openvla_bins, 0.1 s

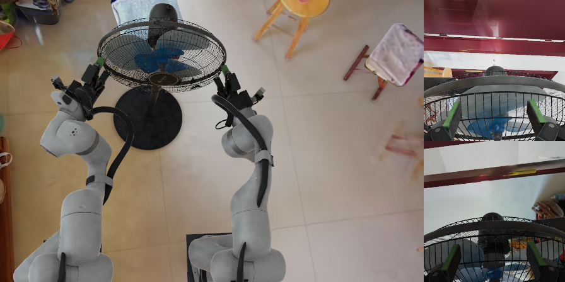R 26 -247 1420, -42 -89 17, -23 29 93, 91. L -361 -258 1356, 44 -85 30, 9 -29 -95, 91. Camera 2250, 17 -27 -95

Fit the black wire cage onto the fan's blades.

129 126 129 127 128 128 255 127 127 129 128 128 127 255
